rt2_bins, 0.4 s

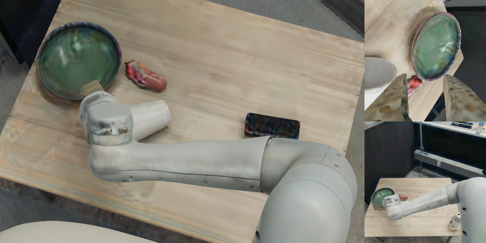R 548 249 144, 55 39 -74, 50 56 66, 49. Camera 128 -57 1289, 34 9 -94, 26 -96 0

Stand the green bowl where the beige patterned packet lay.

0 128 144 104 141 132 96 180
